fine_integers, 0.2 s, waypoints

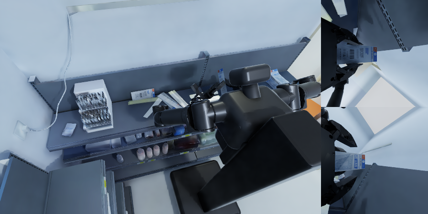R 398 -164 210, 56 70 43, 61 -1 -79, 103. L 368 -125 185, 40 -87 28, -62 -2 79, 76. Camera -367 512 1027, 59 -14 -80, -23 -97 0
39797,-16396,20981,-11794,999,-10471,10300,36763,-12525,18533,13279,-1209,8819,7578

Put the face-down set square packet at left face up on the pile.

39887,-15233,21094,-11774,1016,-10449,10284,36738,-12529,18507,13275,-1196,8801,6237
